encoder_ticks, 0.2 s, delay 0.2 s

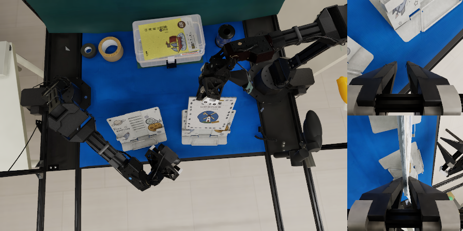R joints 10 -12 17 17 63 -166, -112 -108 250, -31 34 -89, -92 11 37, 5. L joints -47 45 -25 44 77 -106, -292 6 74, 48 -47 -74, -70 -72 1, 12. Camera -318 -2 941, 21 -1 -98, -8 -100 0
2158,1908,2246,2242,2760,162,5,1515,2554,1766,2543,2928,842,12

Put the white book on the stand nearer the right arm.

2166,1914,2297,2267,2699,147,0,1515,2554,1766,2543,2928,842,12
